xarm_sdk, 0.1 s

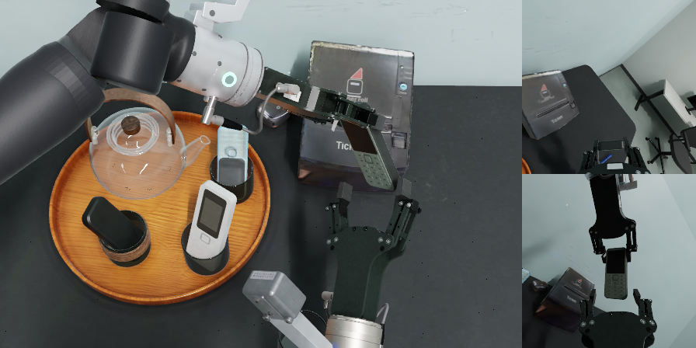R 470 -91 238, 95 -16 27, -30 -72 63, 70. L 524 -65 302, 13 -80 -58, -57 -54 62, 47. Camera 96 16 848, 54 2 -84, 4 -100 0
right.set_servo_cartesian([470.5, -90.7, 238.4, 66.5, -46.7, 98.0])
right.set_gripper_position(850)
left.set_servo_cartesian([523.7, -64.9, 301.7, 133.3, -31.7, -17.0])
left.set_gripper_position(567)

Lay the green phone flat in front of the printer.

right.set_servo_cartesian([472.4, -88.1, 243.0, 64.7, -45.0, 97.4])
left.set_servo_cartesian([534.2, -71.5, 301.7, 134.2, -28.9, -14.5])
left.set_gripper_position(32)
